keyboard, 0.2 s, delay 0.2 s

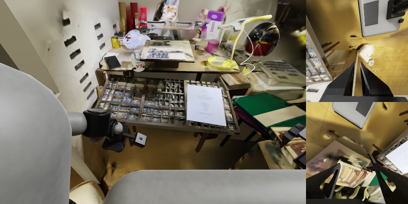R 425 400 157, 1 100 0, -49 0 87, 89. L -132 523 250, -1 100 0, -18 0 -98, 15. Base. Camera 522, 0 72 69, 100 0 0

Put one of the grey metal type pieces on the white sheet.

B 10 -2 0.0
